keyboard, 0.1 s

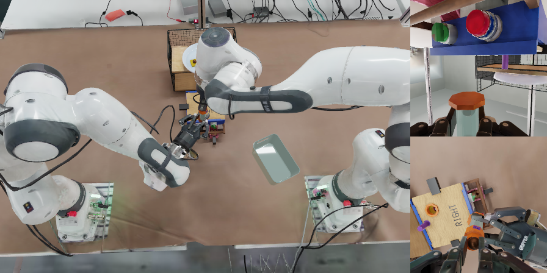R -10 788 477, -10 99 2, -23 0 -97, 17. L -13 873 484, 54 0 84, -84 1 54, 27. Camera 1055, -1 91 40, 100 1 0

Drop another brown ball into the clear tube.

R> x17 L> x27
